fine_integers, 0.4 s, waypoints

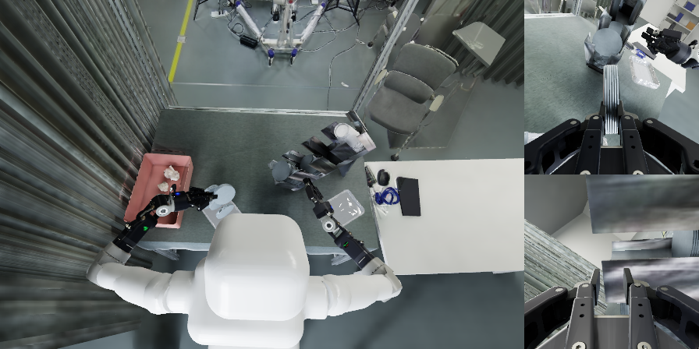R 444 -230 241, 90 43 9, 31 -47 -82, 28. L 370 161 248, 33 -87 -37, -79 -47 39, 15. Camera -15 -25 1223, 44 -1 -90, 1 -100 2
44376,-22950,24100,-15877,4322,-13657,2836,36959,16070,24776,19327,-7884,9635,1509

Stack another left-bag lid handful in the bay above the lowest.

39807,-14462,31351,-14251,2652,-11595,3266,39673,8824,34870,16253,-5487,6671,0
